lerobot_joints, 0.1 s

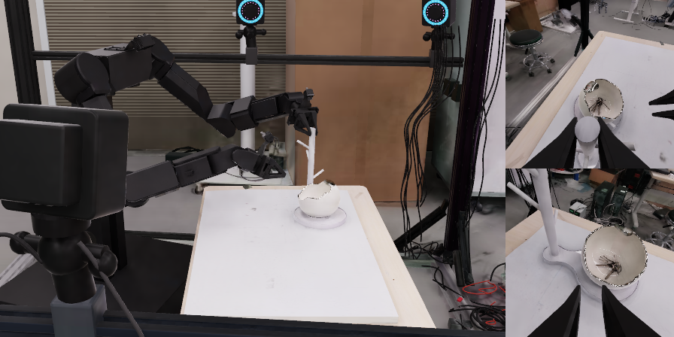R joints -33 10 37 -84 -20 7 41, 559 13 162, 71 53 -46, 65 -74 16, 21. L joints 45 -21 -13 68 45 -41 -53, 618 167 261, 60 -68 -43, -74 -67 2, 20. Camera 1081 -1664 819, -32 88 -34, 94 34 0
{"right_j1.pos": -32.7, "right_j2.pos": 10.3, "right_j3.pos": 37.2, "right_j4.pos": -83.6, "right_j5.pos": -19.7, "right_j6.pos": 6.9, "right_j7.pos": 41.3, "right_grip.pos": 21, "left_j1.pos": 44.8, "left_j2.pos": -21.4, "left_j3.pos": -13.0, "left_j4.pos": 67.9, "left_j5.pos": 45.3, "left_j6.pos": -41.2, "left_j7.pos": -52.8, "left_grip.pos": 20}

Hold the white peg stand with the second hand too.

{"right_j1.pos": -21.2, "right_j2.pos": 11.0, "right_j3.pos": 36.8, "right_j4.pos": -89.4, "right_j5.pos": -17.9, "right_j6.pos": 4.4, "right_j7.pos": 27.8, "right_grip.pos": 46, "left_j1.pos": 37.6, "left_j2.pos": -17.7, "left_j3.pos": -10.4, "left_j4.pos": 83.4, "left_j5.pos": 37.9, "left_j6.pos": -25.3, "left_j7.pos": -56.0, "left_grip.pos": 0}
